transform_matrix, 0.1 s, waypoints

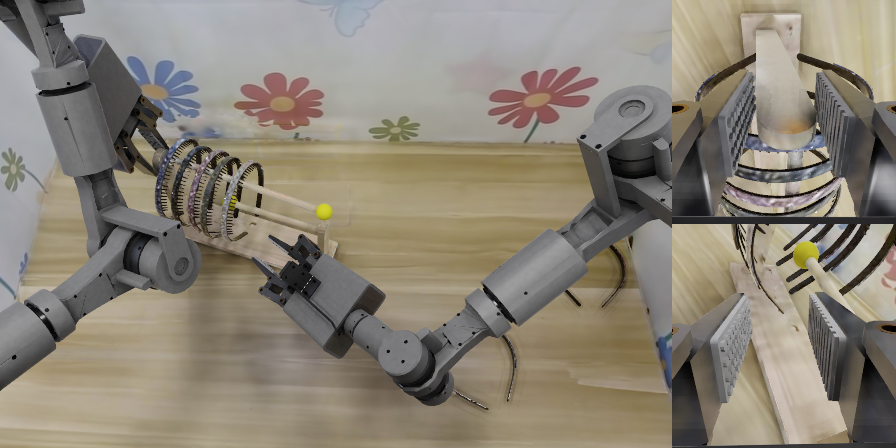R 385 117 131, 63 65 -44, 78 -54 32, 30. L 497 297 199, 10 -17 -98, 96 -25 14, 32. Camera 29 -3 878, 48 4 -87, 7 -100 0
right matrix: 0.028 0.779 0.626 0.385 0.539 -0.539 0.647 0.117 0.842 0.320 -0.435 0.131; gripper: 0.030
left matrix: 0.273 0.957 0.096 0.497 0.952 -0.255 -0.170 0.297 -0.139 0.138 -0.981 0.199; gripper: 0.032

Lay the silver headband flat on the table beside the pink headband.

right matrix: -0.174 0.841 0.513 0.386 0.519 -0.364 0.773 0.137 0.837 0.400 -0.373 0.131; gripper: 0.032
left matrix: 0.267 0.959 0.093 0.497 0.954 -0.249 -0.169 0.297 -0.139 0.134 -0.981 0.199; gripper: 0.028
